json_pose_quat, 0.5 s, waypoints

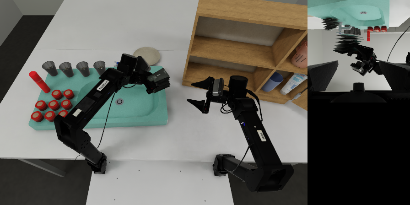R 258 -132 225, 30 93 -19, -95 31 -1, 87. L 345 29 202, 38 -73 -57, 89 47 -1, 69. Camera -193 29 837, 54 1 -84, 1 -100 0
{"right": {"position": [0.258, -0.132, 0.225], "rotation": [0.517, -0.457, 0.621, 0.371], "gripper": 0.087}, "left": {"position": [0.345, 0.029, 0.202], "rotation": [0.397, 0.456, 0.758, -0.243], "gripper": 0.069}}

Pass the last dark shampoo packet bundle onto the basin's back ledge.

{"right": {"position": [0.251, -0.175, 0.205], "rotation": [0.606, -0.259, 0.719, 0.223], "gripper": 0.088}, "left": {"position": [0.432, 0.031, 0.174], "rotation": [0.462, 0.192, 0.859, -0.107], "gripper": 0.057}}
